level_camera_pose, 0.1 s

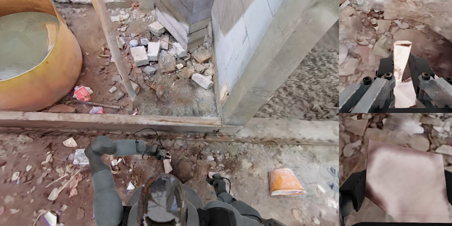R 352 1470 173, -3 77 63, 100 -1 6, 75. L 24 1419 294, 76 65 -9, -12 0 -99, 18. Camera 1577, 1 90 43, 100 -1 0
R588867293497577563600499506075 L506855323576565491488500401018

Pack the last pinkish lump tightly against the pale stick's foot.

R579868297487577563598500520035 L506855323576565491488500401000
